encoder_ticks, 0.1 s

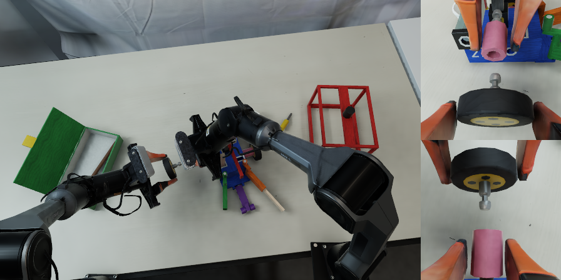R joints 37 110 -75 33 46 -88, 289 31 106, 2 47 -88, 96 23 15, 24. L joints 2 97 -29 83 -49 -24, 269 104 93, 32 -77 -56, -95 -29 -14, 57. Camera 9 -5 867, 39 -1 -92, -12 -99 -4
2474,3303,1194,2418,2571,1049,24,2069,3152,1723,2995,1489,1776,57

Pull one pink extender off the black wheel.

2474,3298,1198,2418,2574,1046,0,2069,3150,1723,2995,1490,1777,16
